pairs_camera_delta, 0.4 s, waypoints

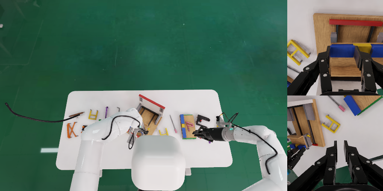R 311 232 1193, -44 16 88, 66 72 20, 13. L -18 238 1321, 8 33 94, -88 -42 22, 42. Camera 1393, 1 -47 -88

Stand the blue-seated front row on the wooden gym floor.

R: grip=+1 | L: position x=+1 y=+5 z=+7 rotation rx=+0.1 ry=+0.9 rz=+2.1 grip=-42
